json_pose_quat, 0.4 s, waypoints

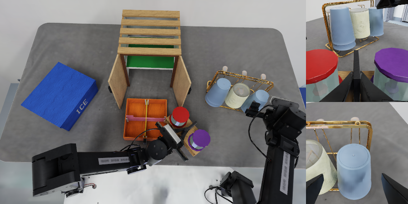R 300 -432 162, 80 -19 -57, -24 -97 -2, 77. L 200 -124 136, 60 -75 -27, -78 -62 -1, 8. Camera 1 1 855, 40 0 -92, 2 -100 1
{"right": {"position": [0.300, -0.432, 0.162], "rotation": [0.048, 0.879, -0.111, 0.462], "gripper": 0.077}, "left": {"position": [0.200, -0.124, 0.136], "rotation": [0.258, 0.715, -0.349, 0.548], "gripper": 0.008}}

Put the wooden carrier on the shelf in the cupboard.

{"right": {"gripper": 0.075}, "left": {"position": [0.260, -0.036, 0.202], "rotation": [0.111, 0.781, -0.169, 0.591], "gripper": 0.000}}
